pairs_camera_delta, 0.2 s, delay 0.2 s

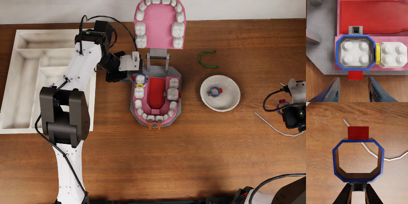R 416 50 773, 5 19 98, 99 -13 -3, 15. L -84 -92 915, 49 32 81, -4 94 -35, 32. Camera 906, 1 -36 -93

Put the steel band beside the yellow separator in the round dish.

R: position x=+0 y=+0 z=+0 rotation rx=+0.0 ry=+0.0 rz=-0.1 grip=-15 | L: position x=+1 y=+5 z=+7 rotation rx=-0.9 ry=-0.3 rz=+0.2
